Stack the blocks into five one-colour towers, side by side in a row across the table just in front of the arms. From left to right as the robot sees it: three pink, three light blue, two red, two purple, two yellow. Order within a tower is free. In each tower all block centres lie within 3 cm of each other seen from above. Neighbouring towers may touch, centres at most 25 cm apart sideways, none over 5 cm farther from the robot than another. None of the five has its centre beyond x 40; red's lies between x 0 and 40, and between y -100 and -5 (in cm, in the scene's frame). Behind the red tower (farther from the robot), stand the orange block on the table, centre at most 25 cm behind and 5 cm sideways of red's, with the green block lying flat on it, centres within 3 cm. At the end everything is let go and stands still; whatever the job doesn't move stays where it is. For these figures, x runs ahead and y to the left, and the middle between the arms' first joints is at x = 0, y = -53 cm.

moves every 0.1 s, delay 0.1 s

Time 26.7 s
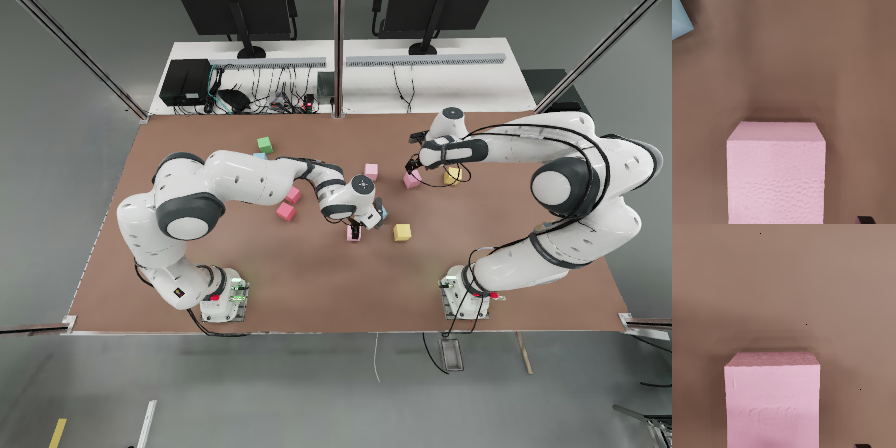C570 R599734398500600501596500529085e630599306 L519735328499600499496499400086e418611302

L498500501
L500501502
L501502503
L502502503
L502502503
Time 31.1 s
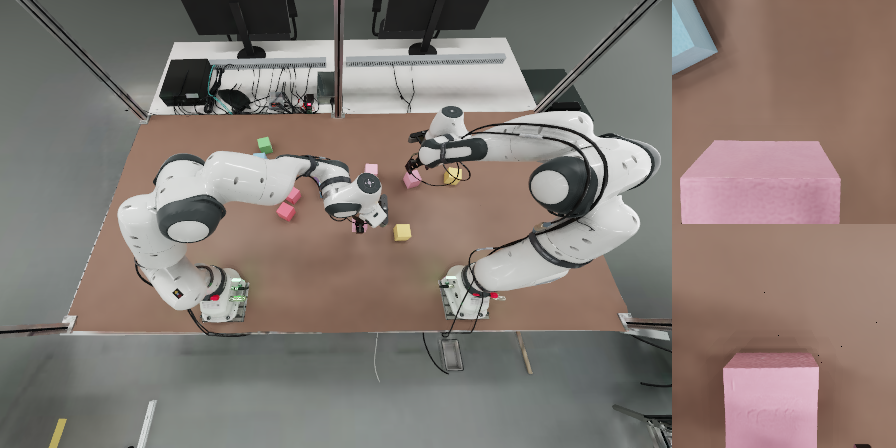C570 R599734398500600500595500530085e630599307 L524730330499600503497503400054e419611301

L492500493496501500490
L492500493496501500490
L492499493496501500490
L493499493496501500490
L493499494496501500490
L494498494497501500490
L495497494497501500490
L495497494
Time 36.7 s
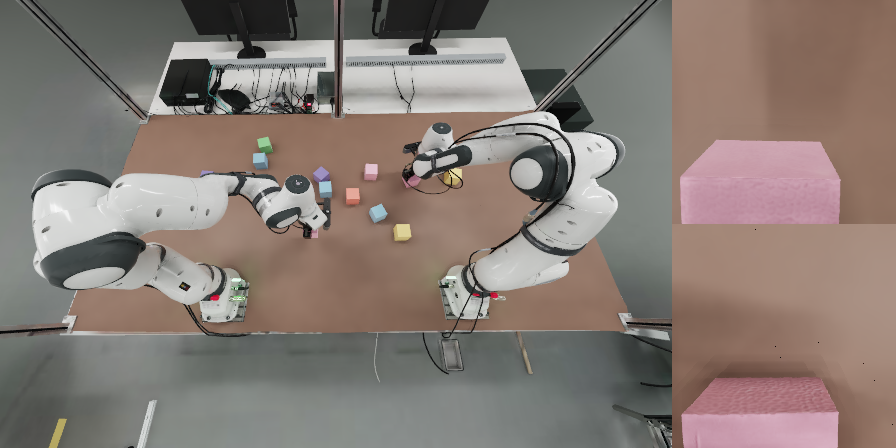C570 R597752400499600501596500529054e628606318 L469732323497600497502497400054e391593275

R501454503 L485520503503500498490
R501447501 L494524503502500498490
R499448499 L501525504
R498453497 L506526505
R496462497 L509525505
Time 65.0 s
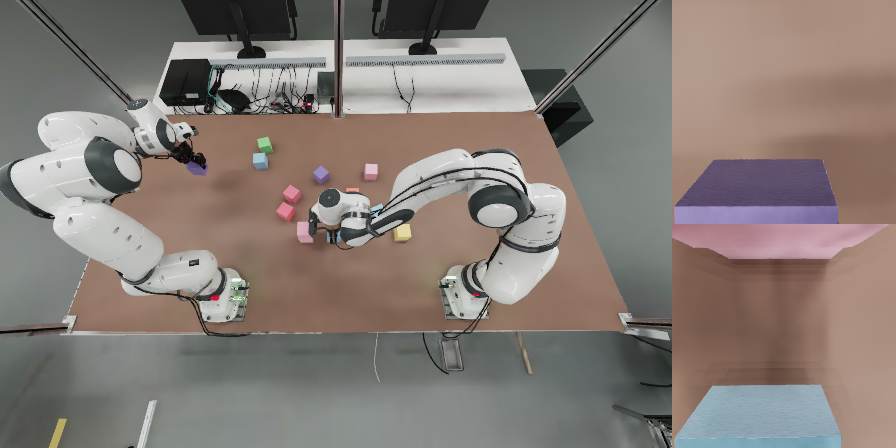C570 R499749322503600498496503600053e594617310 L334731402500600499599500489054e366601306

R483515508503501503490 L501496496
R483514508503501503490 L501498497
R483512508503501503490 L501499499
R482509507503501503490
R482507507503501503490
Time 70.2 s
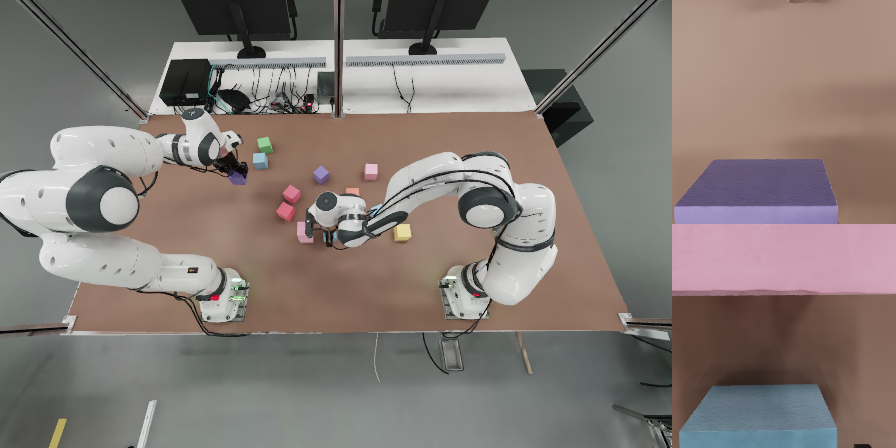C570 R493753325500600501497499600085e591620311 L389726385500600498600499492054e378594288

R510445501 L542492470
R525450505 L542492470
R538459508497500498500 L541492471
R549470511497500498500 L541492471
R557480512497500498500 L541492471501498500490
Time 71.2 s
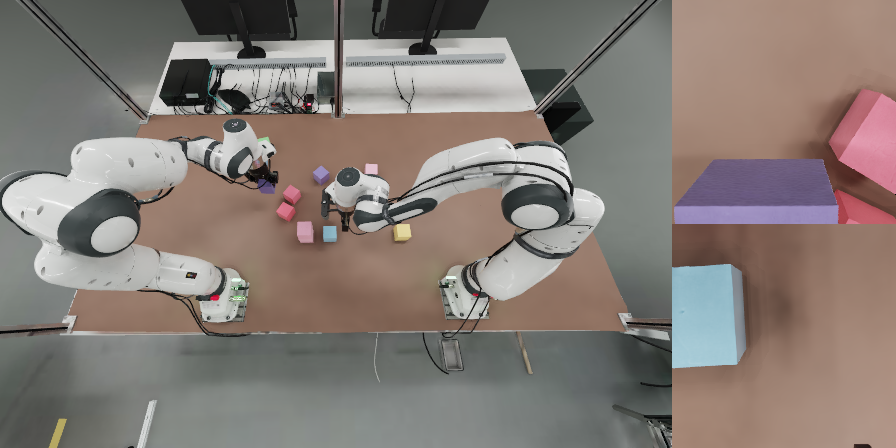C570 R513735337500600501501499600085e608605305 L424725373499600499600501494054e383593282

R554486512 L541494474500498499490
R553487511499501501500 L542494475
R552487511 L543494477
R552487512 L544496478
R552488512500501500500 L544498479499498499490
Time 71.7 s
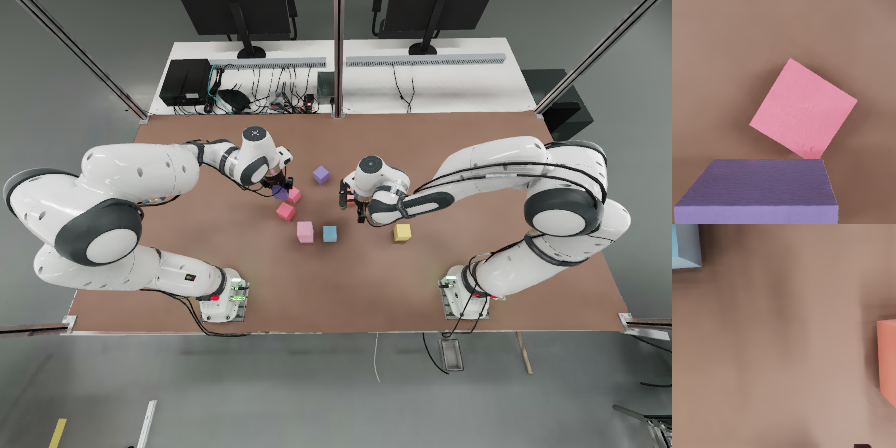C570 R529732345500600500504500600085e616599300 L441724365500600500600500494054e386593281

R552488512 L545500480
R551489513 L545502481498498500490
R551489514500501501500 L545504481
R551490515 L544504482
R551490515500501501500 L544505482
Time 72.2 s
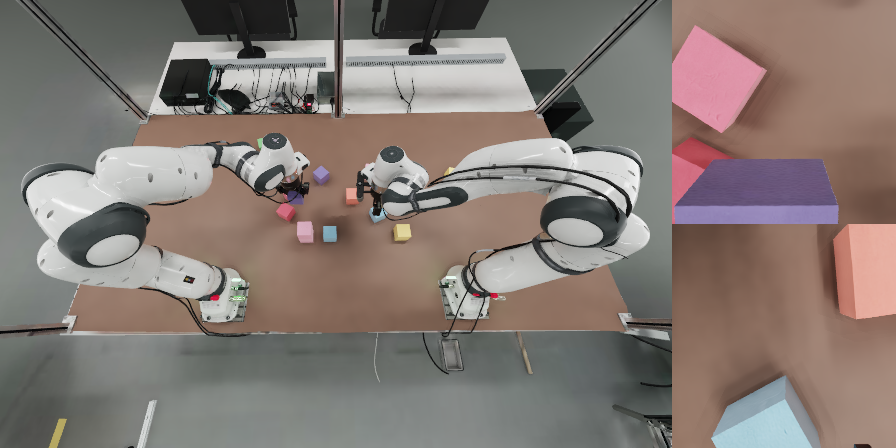C570 R546730353501600500506500600085e622596293 L458723358501600501600499496054e389594283

R551491515 L544504483498499501490
R550491514501501501500 L544504483
R549492514 L545504483
R549492513500501501500 L545504482498498501490
R549493513500501501500 L545505482
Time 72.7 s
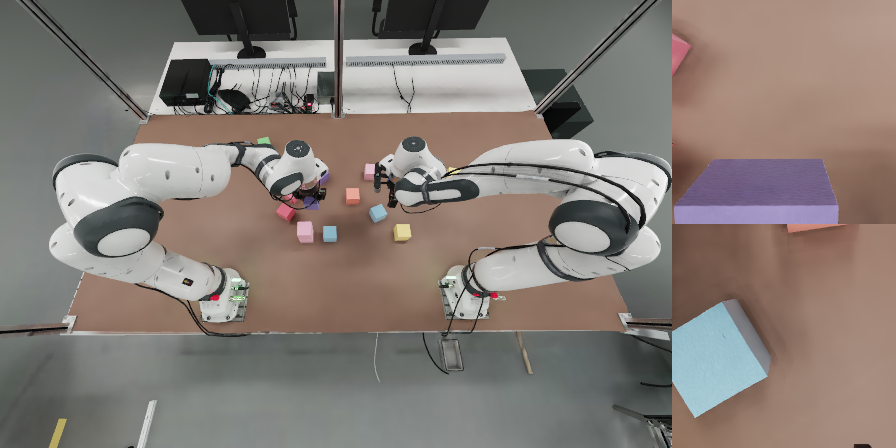C570 R563729361501600500508500600085e626594289 L475724352501600501600499497054e394596289

R548493514 L545505482
R548494514500501502500 L545505482
R547494513 L545505483
R546495513500501502500 L546505483
R546495513 L546505483
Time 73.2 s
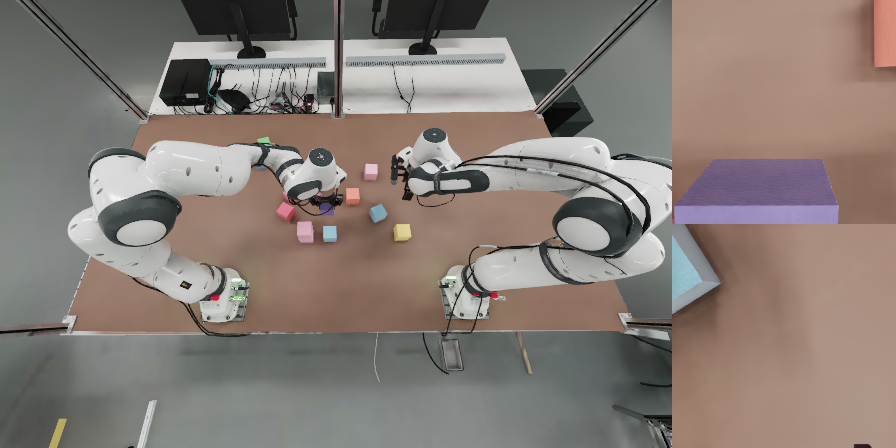C570 R581728370502600500511500599085e629593287 L492726346501600501600499499054e401600295

R545496513500501502500 L547505483498499501490
R545496513500501502500 L547505483
R545497513 L547505483
R544497513500501502500 L547505483
R543499514 L547505484499499502490
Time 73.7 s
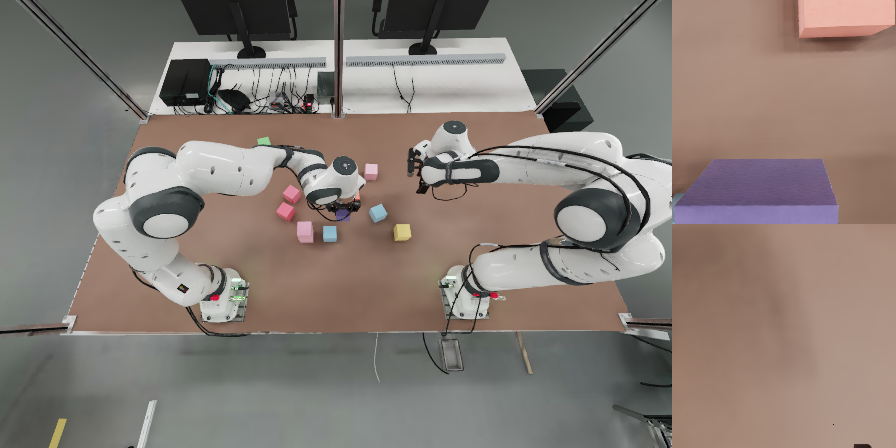C570 R598728377502600500514500599085e631593288 L510728340502600500600498499054e410606301

R543500515500501502500 L547505484
R542502516 L547504485
R542503517500500501500 L548504485499499501490
R542505519499500501500 L548504486
R542507521 L548504486
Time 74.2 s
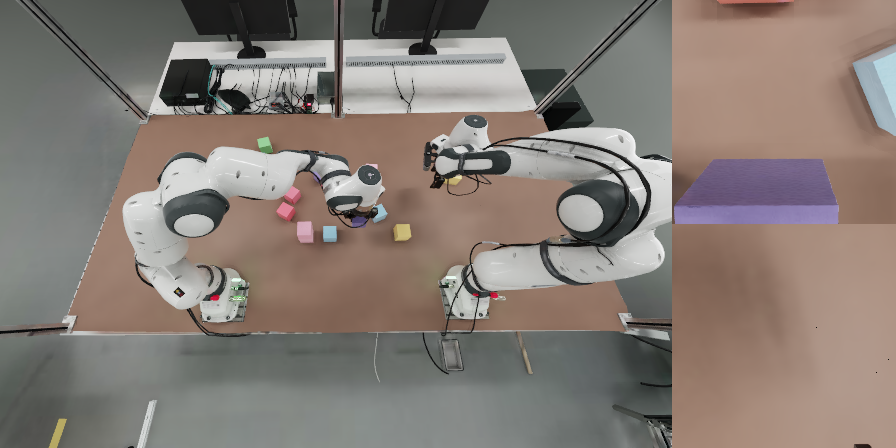C570 R614728384501600501517499598085e634593290 L527730334501600500600499500054e421615304

R542508523499500501500 L547506486499499501490
R542508526 L548508486
R542509526 L548509486
R542509526499499501500 L539520489499499501490
R543509526 L529530493
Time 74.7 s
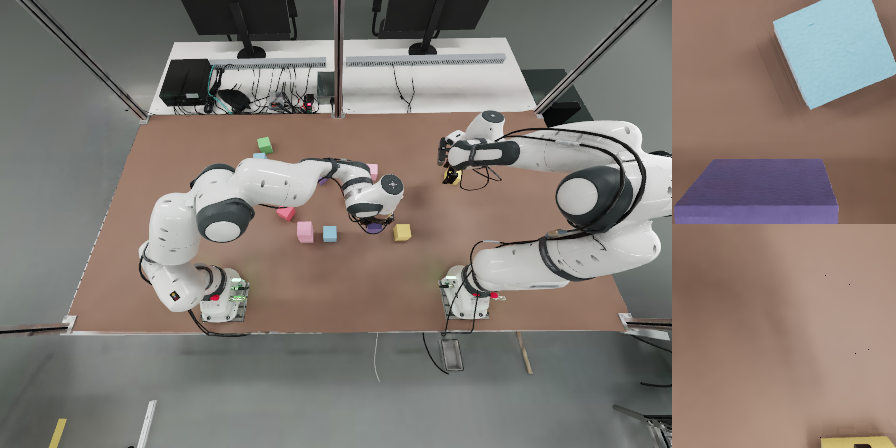C570 R631730391501600501520499598085e638594295 L543734328500600501600500501054e432625304

R541508525499500501500 L520536496
R530507520 L513528499
R525506518 L510523500
R520505515 L508517501
R519504514 L507513501
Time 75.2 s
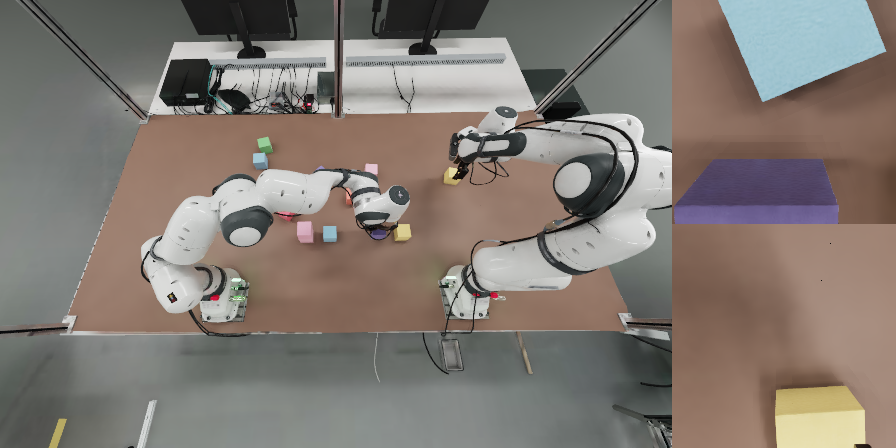C570 R644732398501600501523499597085e641596301 L548747326498600500600502502054e439636305

R518504512 L506511500
R516504510 L506508499
R514503509498498501500 L506506499
R512503508 L506504499
R511503507 L505504499
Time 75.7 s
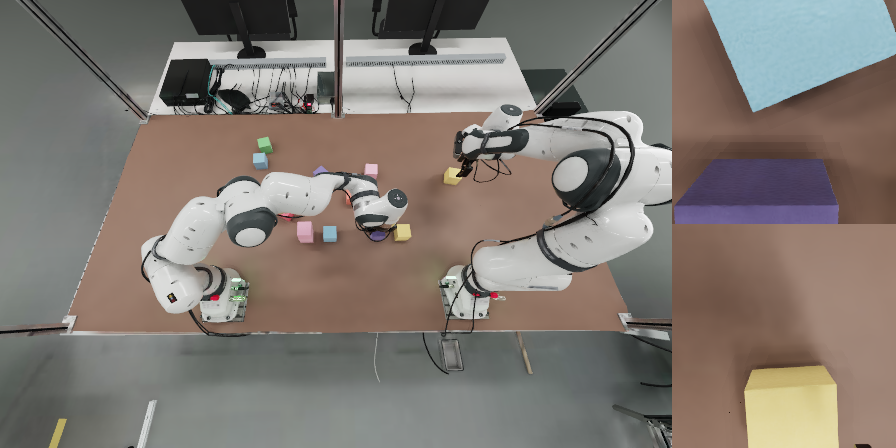C570 R649733401501600502523498597085e643597304 L548753327498600500600502502054e441639305

R511503506 L505504499
R511502505 L505505499
R509502504498498500500 L505503499
R506501503 L506500499
R504501502 L505498499
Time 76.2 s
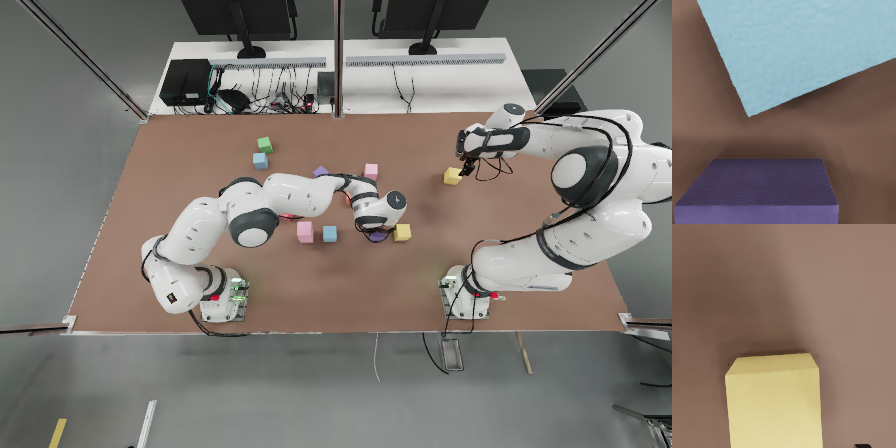C570 R652734403501600502523498597085e644598306 L548756327498600500600502502054e441640305

R502501501 L505498499
R502501501 L505498499
R502501501 L505498499
R502501501 L505498499
R502501501 L504498499
R502501500 L504498499
R502501500 L504498499
R502501500 L504498499
L503498499
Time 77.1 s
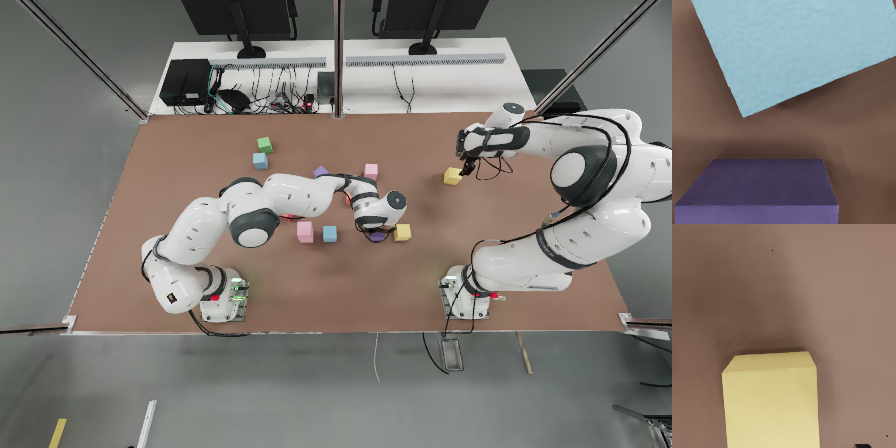C570 R653734404501600501523499597085e644599307 L549756327499600500600501502054e441641305

L503498499
L503498499
L503498499
L503498499
L503498499
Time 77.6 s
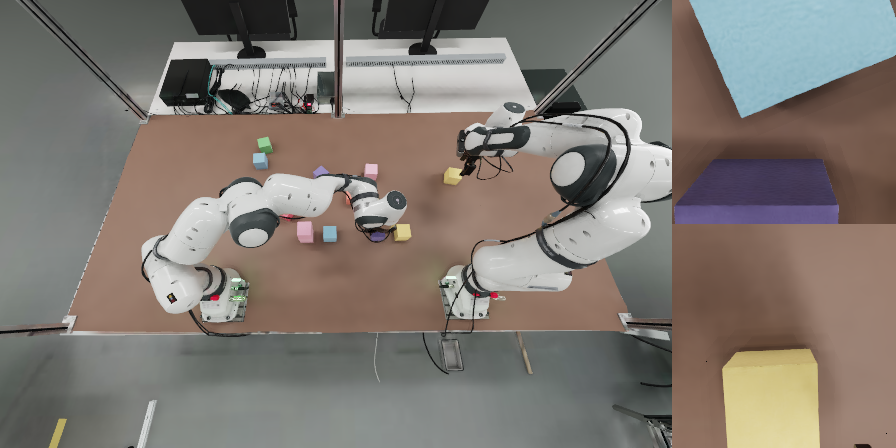C570 R653734403501600500522500598085e644599307 L549756327499600500600501502054e441641305

L503498499
L502498499
L502499498
L501499498
L501499498
L501499498
L501499498
L501499498
L501499498
L501499498
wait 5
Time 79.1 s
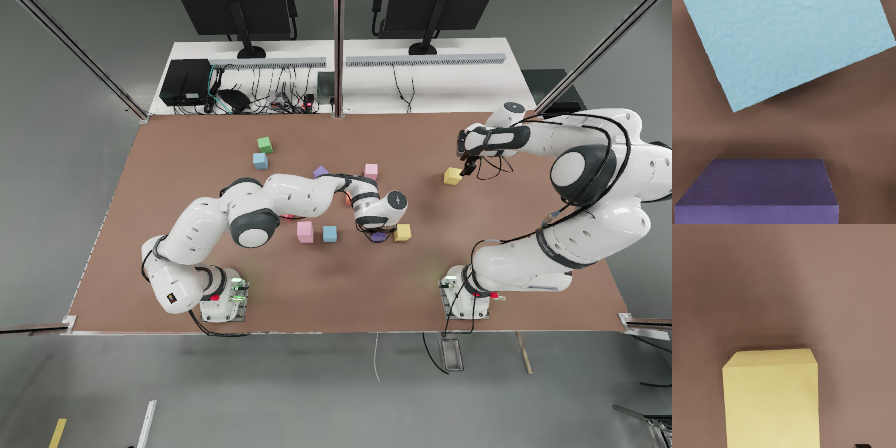C570 R653734403501600500522500598085e644599307 L550755326500600500600500502054e442641305

hold
L499500501499499500533
L499500501499499500533
L499500500499500500533
L499500500499500500527
L499500500499500500515
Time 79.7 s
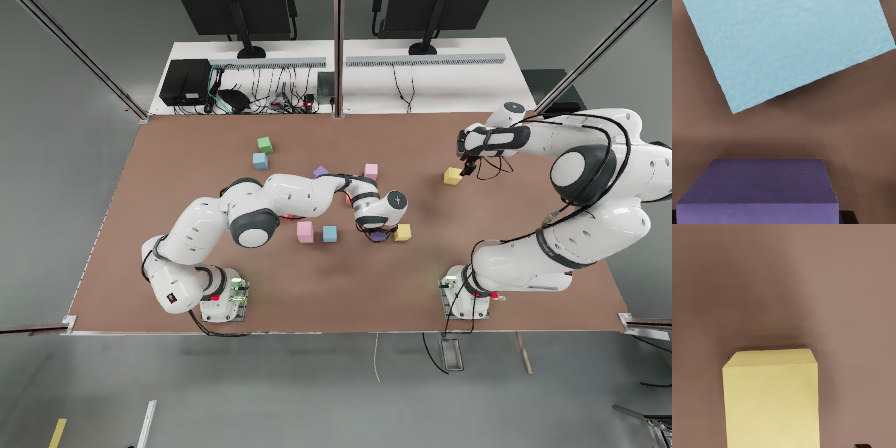C570 R653734403501600500522500598085e644599307 L550755326500600500600500502077e442641305

hold
hold
hold
hold
hold
hold
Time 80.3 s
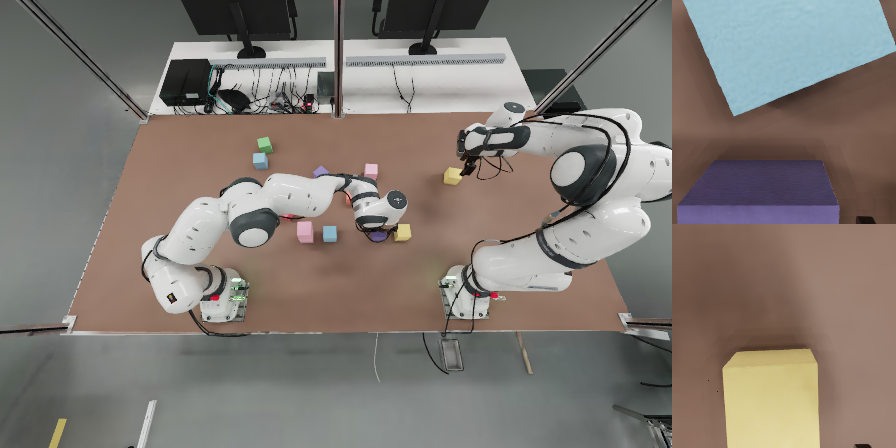C570 R653734403501600500522500598085e644599307 L550755327500600500600500502086e441641305

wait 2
L499491499
L499483499
L498469500
L496456500
L487449503500502501500
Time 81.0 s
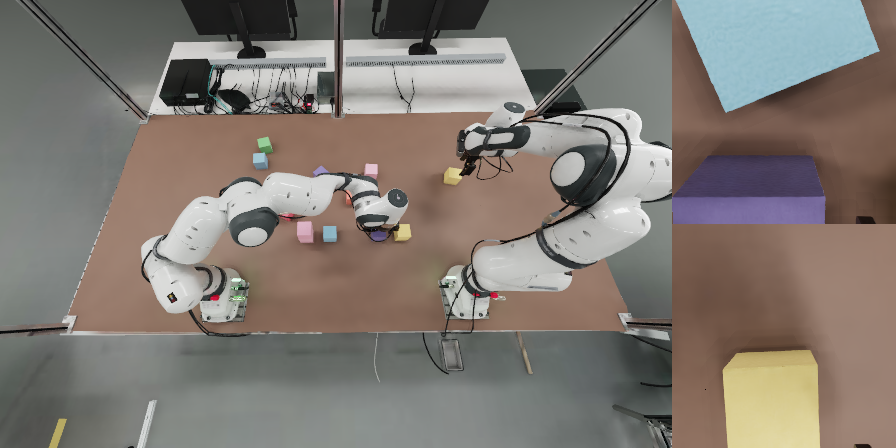C570 R653734403501600500522500598085e644599307 L551752327501600499600499503086e441640306

L480446505500503501500
L466455510500505502500
L454466513500506502500
L444477514500507503500
L440484515500508502500
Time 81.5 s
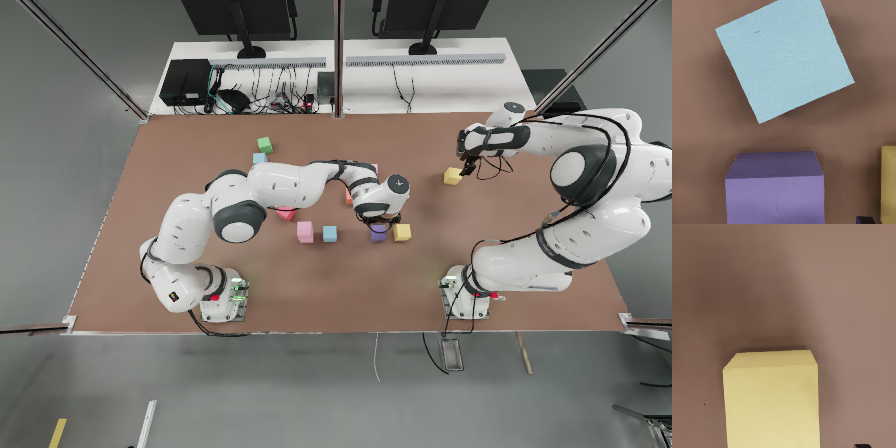C570 R653734403501600500522500598085e644599307 L547737331502600499600498499086e435631306

L440486514500508501500
L440487513500508501500
L440486513500508501500
L440486513500508501500
L441486514501508500500
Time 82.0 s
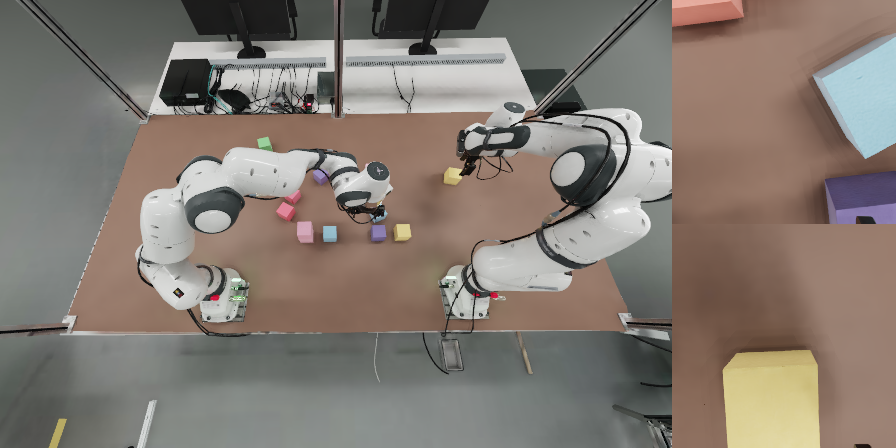C570 R653734403501600500522500598085e644599307 L530733339500600498599500489086e424620308

L441487514501508500500
L441488514501508500500
L441489513501507500500
L441490513501507500500
L441491514501507500500
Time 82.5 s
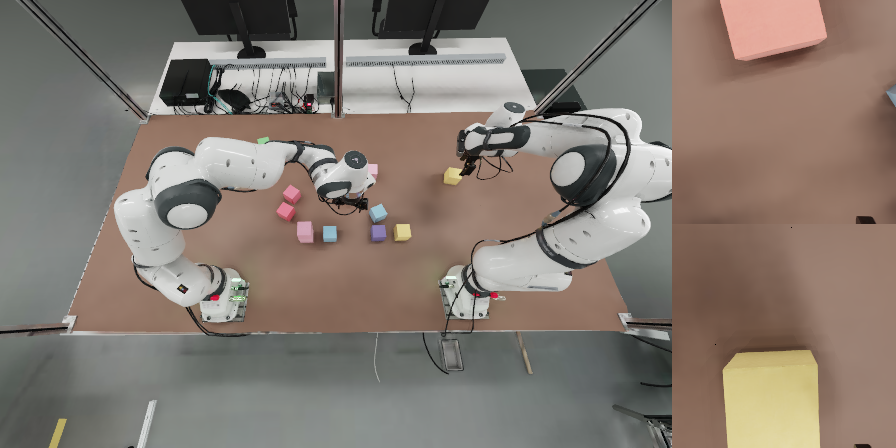C570 R653734403501600500522500598085e644599307 L514730346500600498598499479086e413611307

L442492514501507501500
L442493514501507500500
L443494514501507500500
L443494514501507500500
L443495514501507500500
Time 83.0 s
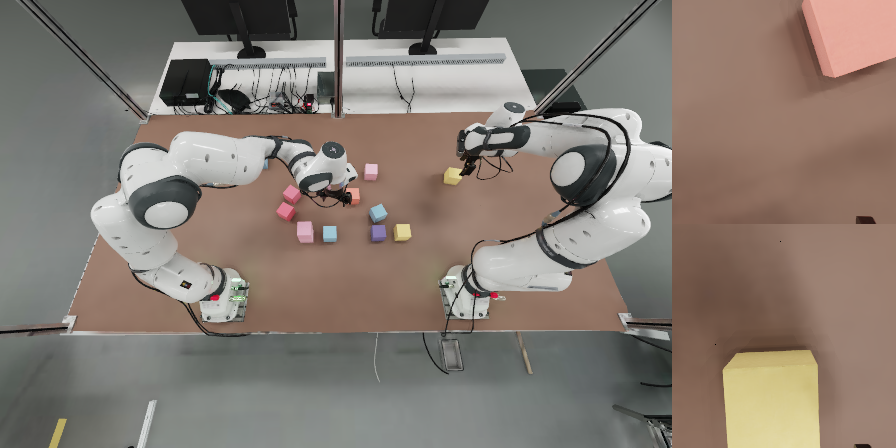C570 R653734403501600500522500598085e644599307 L497729354500600498595499470086e404605304

L443496514502507500500
L443497514502507500500
L443498513502507500500
L443499513501507500500
L444500514501507500500
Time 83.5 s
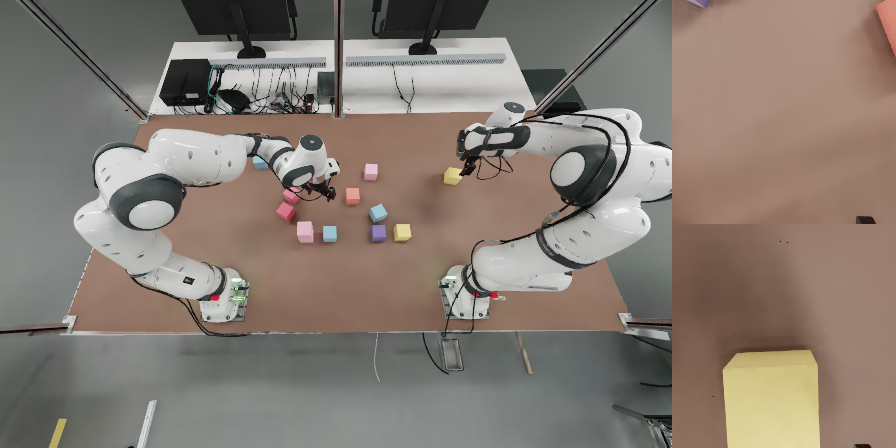C570 R653734403501600500522500598085e644599307 L480730361500600498592499461086e398602302

L444500515502507500500
L444501516502507500500
L444502515502506500500
L446501514502506500500
L458499509502504500500
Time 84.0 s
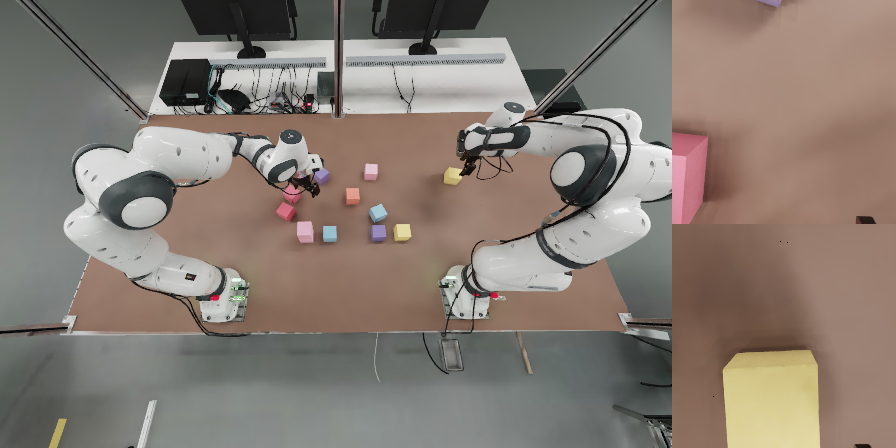C570 R653734403501600500522500598085e644599307 L463733369500600498587499452086e393600301

L462498506502503500500
L466498504502503500500
L468498504502503500500
L469498504502503500500
L472497503
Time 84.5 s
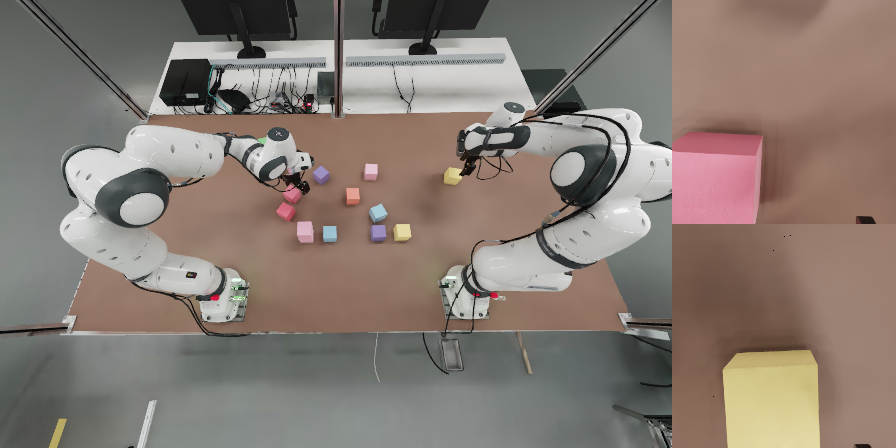C570 R653734403501600500522500598085e644599307 L453734373500600498585499447086e390599300

L475496501
L477496500501501500500
L478495499
L479495499
L479495499502501500500
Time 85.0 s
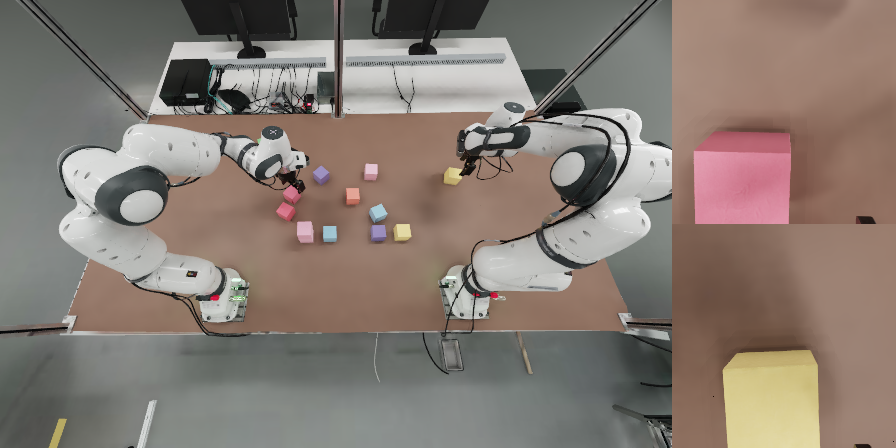C570 R653734403501600500522500598085e644599307 L448736375500600498583499445086e389599301

L480495498
L483495497
L485494496
L486494496
L487493496
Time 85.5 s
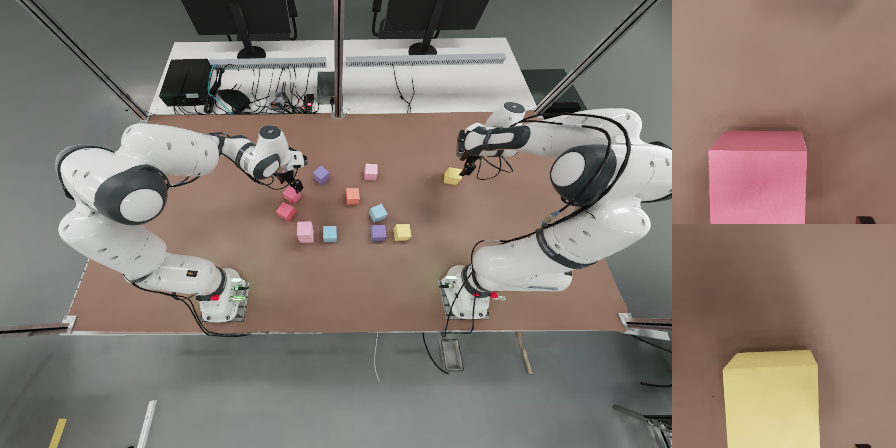C570 R653734403501600500522500598085e644599307 L446736376500600498582499443086e388599301

L487493495
L487493495
L487494495
L487494495
L487494495
L487494496
L487494496
L488494496
L491494496
L492495497
L493496497
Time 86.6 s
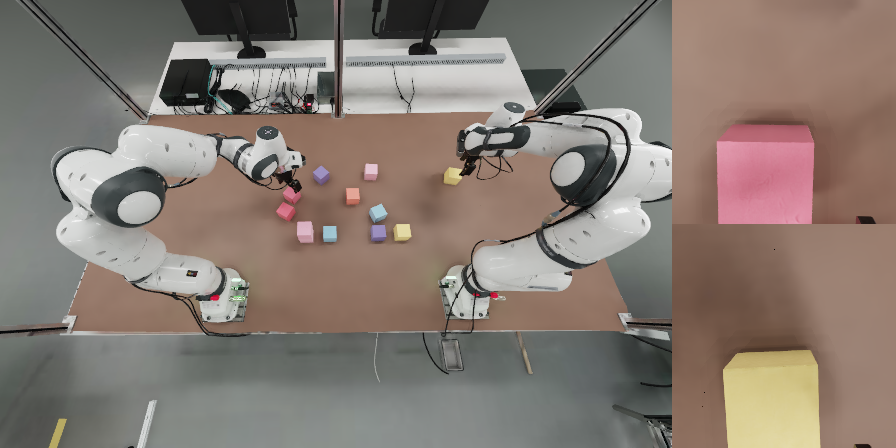C570 R653734403501600500522500598085e644599307 L444735376500600499583499444086e388598299

L495497498
L498498498
hold
hold
hold
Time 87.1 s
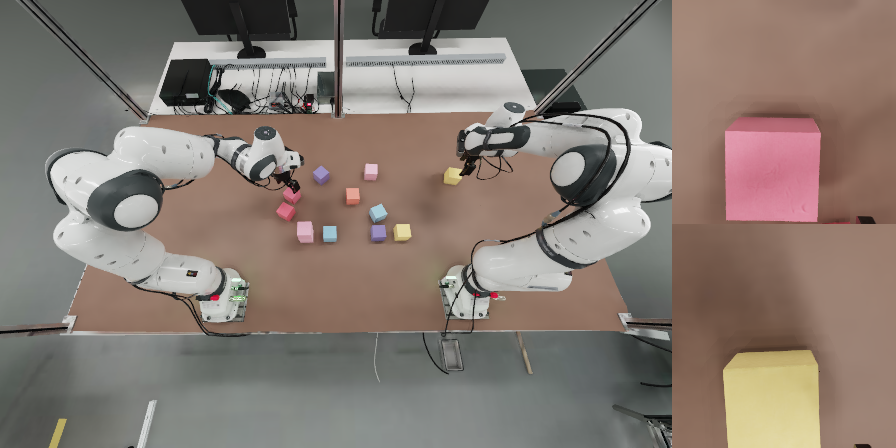C570 R653734403501600500522500598085e644599308 L443734375500600499583500444086e388598298

hold
R498510502500499500500 L503510504
R496520504500497500500 L505521508500501500500
R495533505500497500500 L506534509
R495543506 L507546510
R497547506 L506553509
R500547505 L506556507
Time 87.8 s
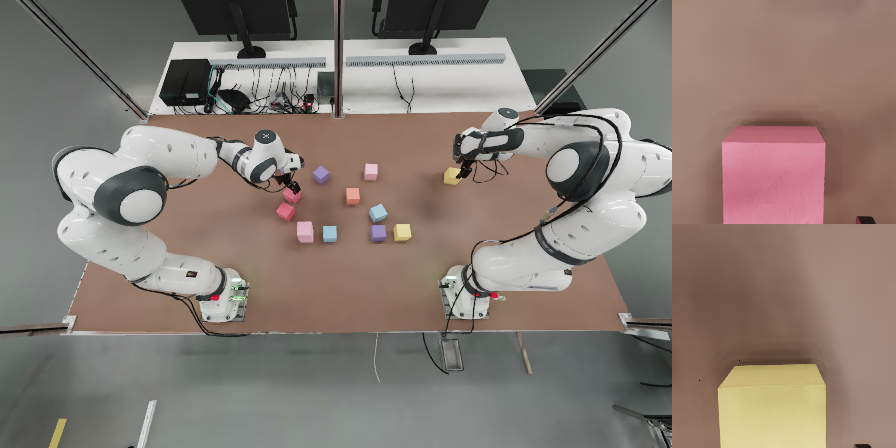C570 R652742403500600500520500598085e645601312 L443740376501600500582500443086e388599301

R502538505 L507548507
R503530505 L507539507
R504517506501498498460 L508526509500500501460
R505507507501498498460 L507516509500500501460
R505501508501498498460 L507510509500500502460
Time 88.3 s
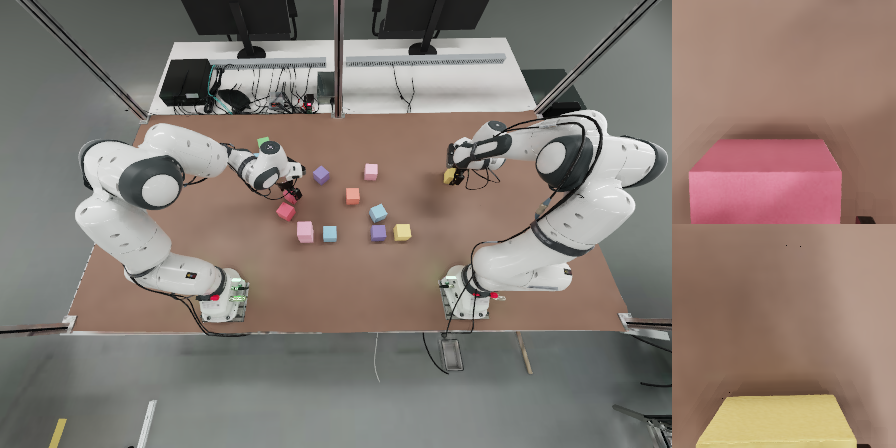C570 R650755403498600499520501598077e646607320 L443753376501600499582498443079e390605311

R506499508501499498460 L506508509500500502460
R505499507501499498460 L505508508500500502460
R505499507501499498460 L504508507500500502460
R505499507501499498460 L504509506500500502460
R505499507 L504509506500500502460
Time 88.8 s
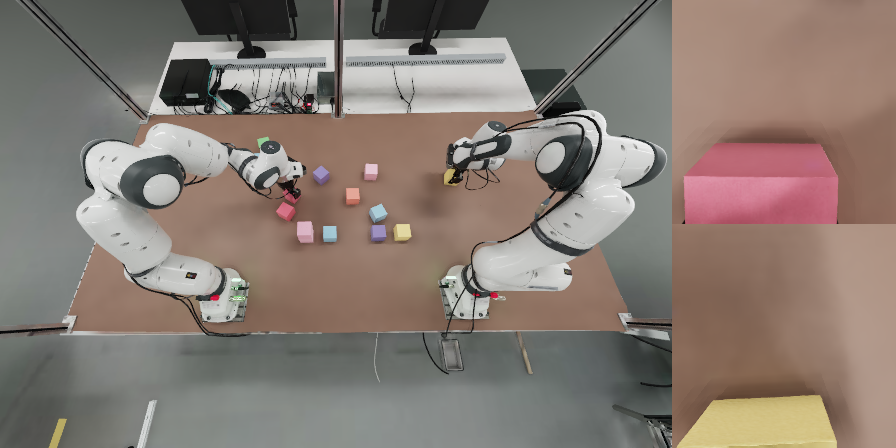C570 R650755403498600499519501598054e646607320 L444753376502600499582498443054e390605311

R505499507 L504509506
R505500506 L504509506
R505501504 L504509506
R503502503 L504509506
R502495502 L503500504
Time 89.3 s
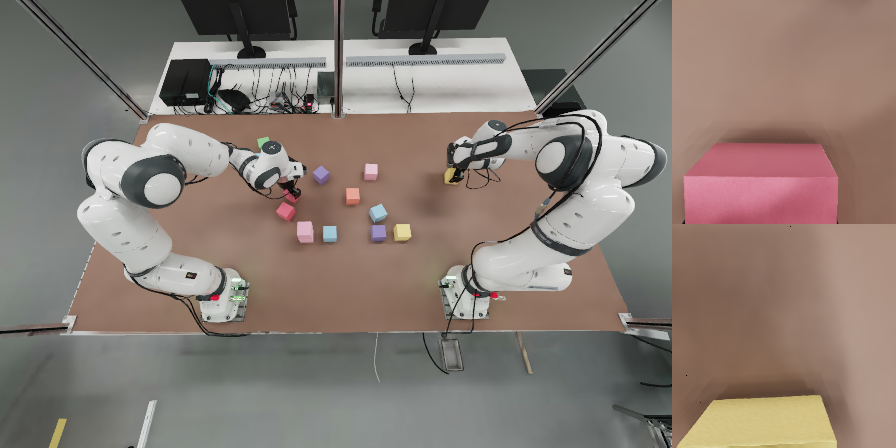C570 R651754404499600500518500598054e646607320 L444753377501600500582499442054e391605312

R502488502 L503492503
R501468501 L502471502
R501448499 L501451500
R501429495 L500431498
R500417493 L497417496
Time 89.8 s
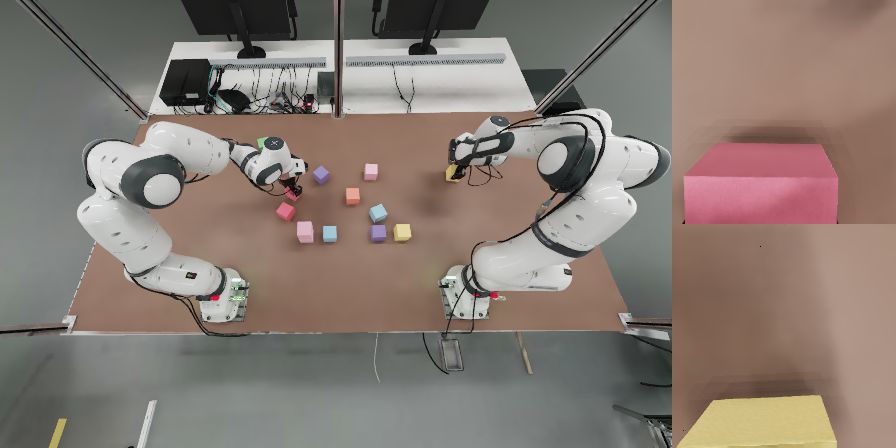C570 R652748407500600501518499598054e646605318 L446748379500600499582500443053e390604310

R498435491 L494434494
R496459489 L492457492
R494483489 L493481490
R494499489498501502490 L495497489
R494504489497501503490 L495502488497501498490
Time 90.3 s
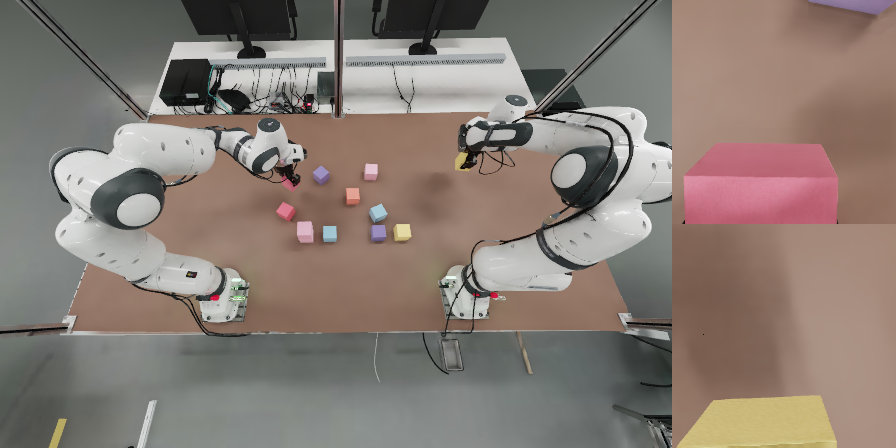C570 R653729407502600502518497598054e644598306 L446729381498600502582502443053e388598298

R494503490498501503490 L496501490497501498490
R494502491498501503490 L497500491498501498490
R494501492498501503490 L497499492
R494501492498501503490 L498499492
R494501492498501503490 L498499492
R494501492498501503490 L498498493
R494501492498501503490 L498498493
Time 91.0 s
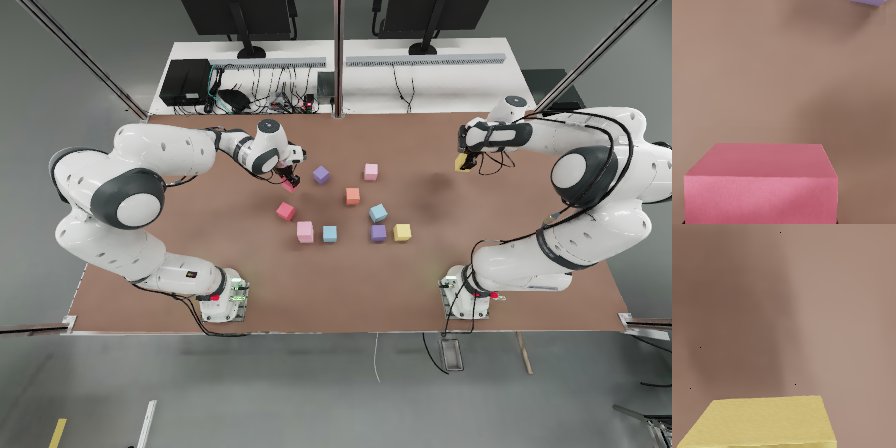C570 R653729407502600501518498598054e644598306 L445730380498600501582502443053e388598298

R495501493 L498498493
R497500495 L498498493
R499499497 L498498493
R499498498 L497498493
R500498499 L497498495
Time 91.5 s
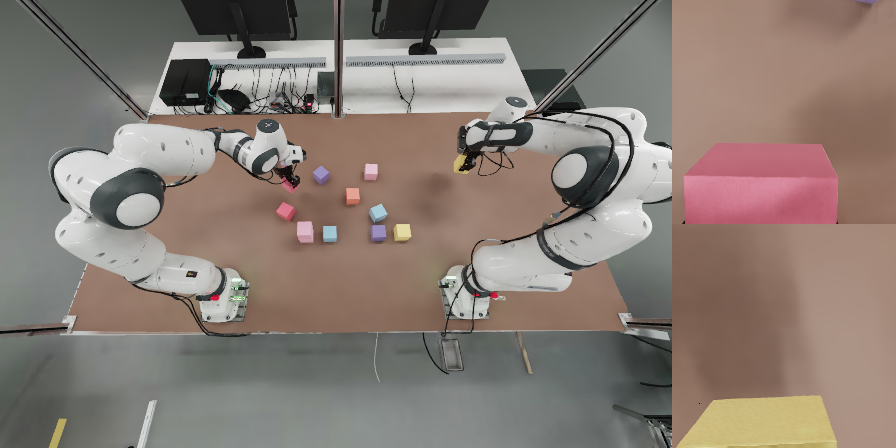C570 R652730405500600500519500598054e644598306 L445730379499600500582500443053e388598298

R500498499 L497497496
R500498499 L498496497
R500498499 L499496498
R500498499 L499496498
R500498499 L498496498
R500498499 L498496498
R500498499 L498496498
R500498499 L498496498
R500498499 L498496498
R500498499 L498496498
L499497499
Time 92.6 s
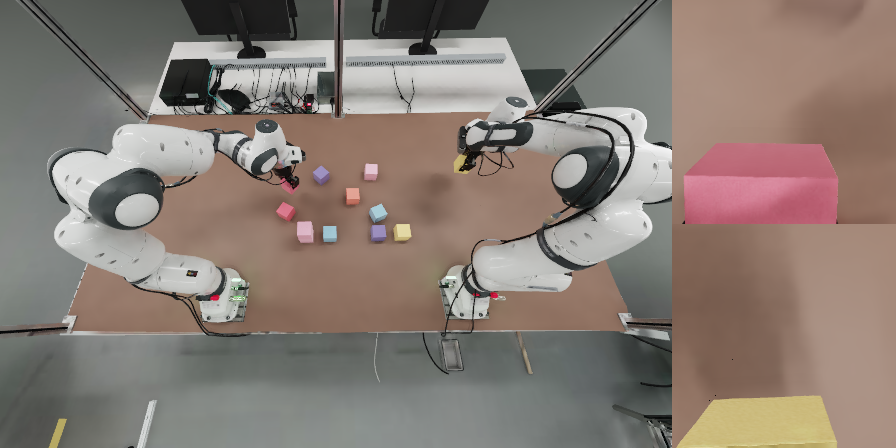C570 R652730405500600500519500598054e644598306 L445731378500600499582499442053e388598298

L500498500
hold
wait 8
R494499495500503500490 L507500495499498500490
R488497489500506500490 L514498491499496500490
R479493479500511499490 L525495483499494500490
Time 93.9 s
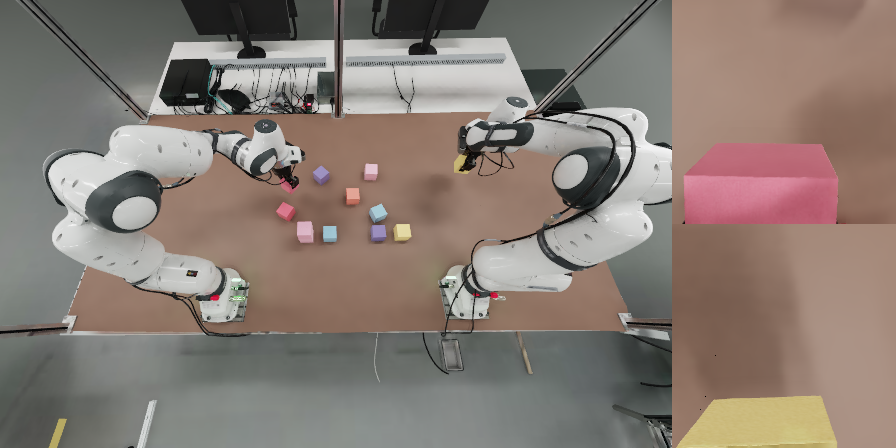C570 R651729404499600500519500598054e643598305 L445729378500600499582500443053e388597296

R471489471500515499490 L533493476500491501490
R466486465501518499490 L539490472500490501490
R465484462501519499490 L541488470500490501490
R466485461501519499490 L540487470500489502490
R467486461501519499490 L538486471500489502490
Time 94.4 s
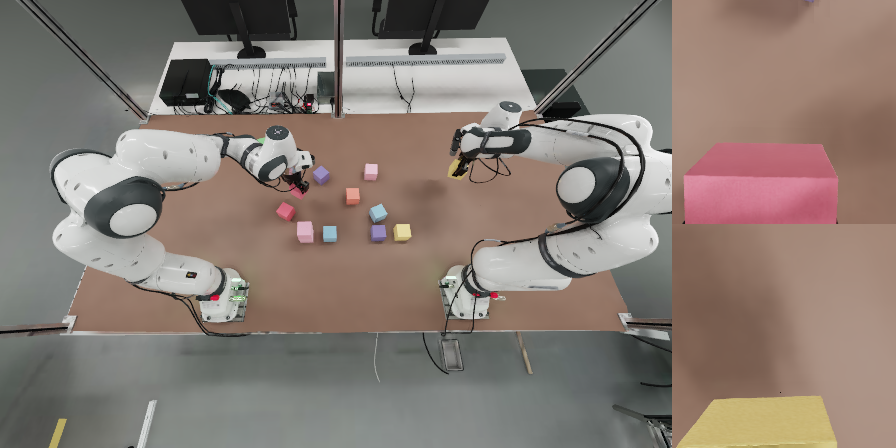C570 R641727394499600499536501593054e640595297 L458728369502600499587498450053e390597295

R468487462501520499490 L537486472500489502490
R468488462501520499490 L537487473500489502490
R467489463501520499490 L537488473500489502490
R467489463501520499490 L538490474500489502490
R467490463502520499490 L539492474500489503490
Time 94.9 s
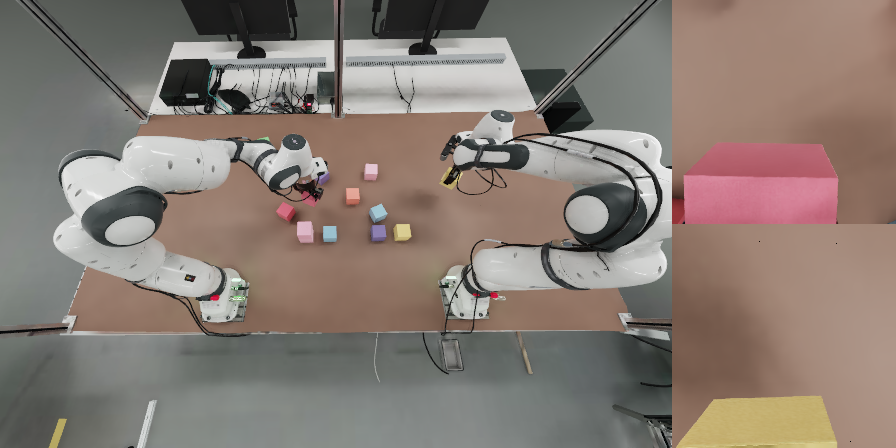C570 R628724381499600499556502583054e636592283 L473726358502600499592498461053e393597292

R467490463502520499490 L539494475500489503490
R468491463502520498490 L540498476500489503490
R468492464502520498490 L541502477500489503490
R468493464502520499490 L542506478500489503490
R467494465502519499490 L543508479500490503490
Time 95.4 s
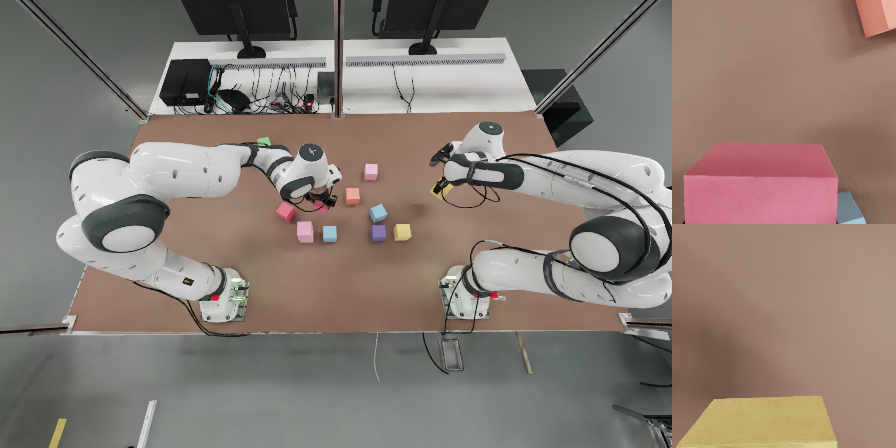C570 R615722367499600499574501567054e633591270 L487723346503600499596497474053e397597291

R468495465502519499490 L543509479500490503490
R468496465502520499490 L544510480500490503490
R468497465502520499490 L544511480500490504490
R468498465502520499490 L544512480501490504490
R467498466502519499490 L544513480501490503490
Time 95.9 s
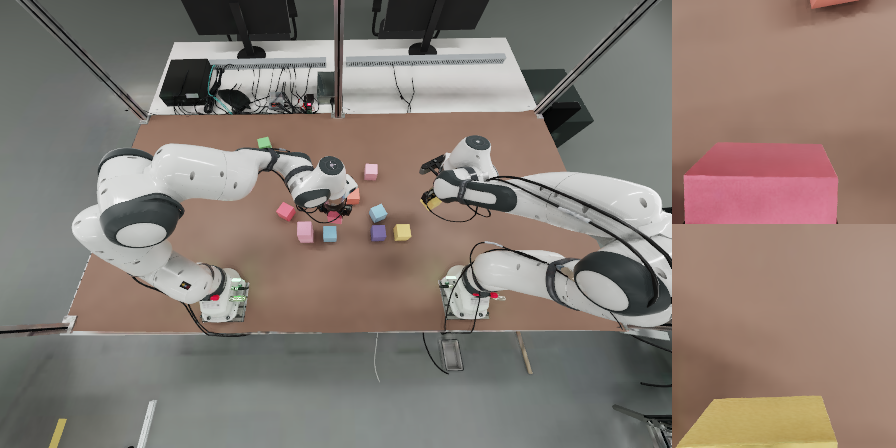C570 R603723354499600498587502549054e631592259 L501725335503600498599497485053e403601295

R467499466502519499490 L543514481501490503490
R467500467502519499490 L542517482501490503490
R467501467502519499490 L541520484502490504490
R468502467503519499490 L535530489502491504490
R467502467503519499490 L529539493502493504490
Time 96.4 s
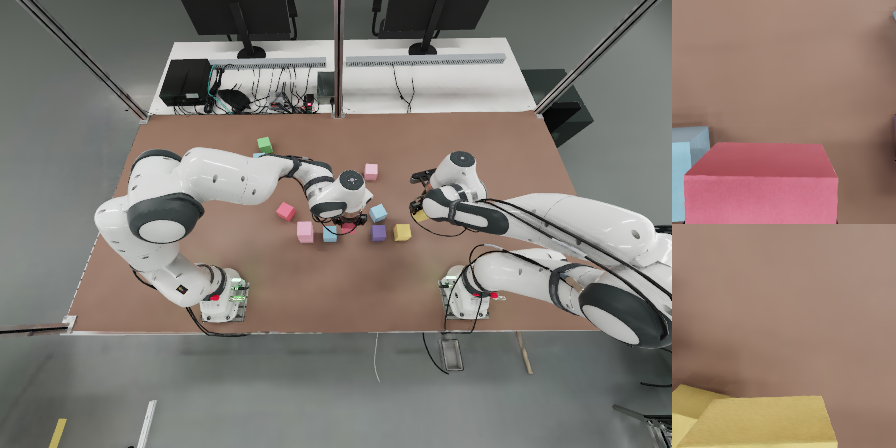C570 R590725340499600497596501527054e631594251 L516729325503600497600497497053e411606299

R469507470503518499490 L519548500502495504490
R472510474503517499490 L513550505503496503490
R479509483503513500490 L510542508503497502490
R485513491503509500490 L508534509503498501490
R488515497503506501490 L508526508504499501490
